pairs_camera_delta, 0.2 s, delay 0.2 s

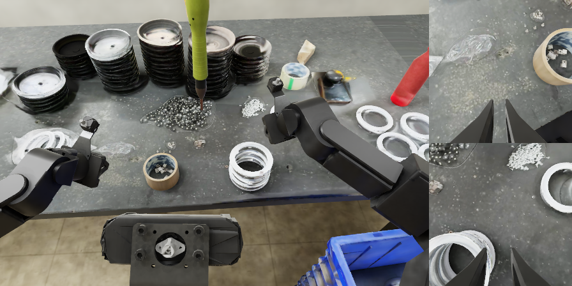R 143 -30 720, -22 15 97, 93 -28 25, 25. L -267 54 691, 21 6 98, 93 28 -22, 12. Camera 665, 0 -63 -78

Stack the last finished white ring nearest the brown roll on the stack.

R: position x=+87 y=-61 z=+77 rotation rx=-0.7 ry=+7.2 rz=+7.1 grip=+15 | L: position x=+0 y=+0 z=+0 grip=+1
